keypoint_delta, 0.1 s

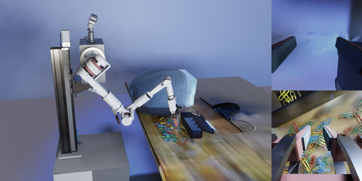R 282 839 1639, 24 97 -7, -32 1 -95, 28. L -169 1209 2398, 30 95 6, 18 0 -98, 78. Base. Camera 873, 0 34 94, 100 0 0

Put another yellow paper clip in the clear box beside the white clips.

R498502501503500504500500495 B500500500
